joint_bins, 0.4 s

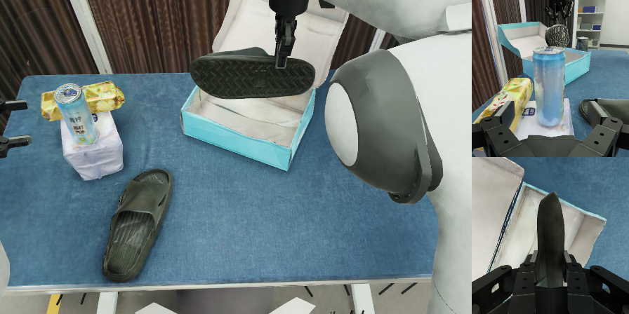R joints 22 31 -8 -84 8 104 53, 630 -54 234, -18 2 -98, -98 -8 18, 25. L joints 13 33 42 -119 -72 73 112, 445 454 192, 41 -87 -26, -91 -42 -3, 84. Camera 3 -7 821, 53 4 -85, 8 -100 0

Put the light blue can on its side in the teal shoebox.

125 82 129 51 131 188 92 0 116 124 122 118 119 141 126 251
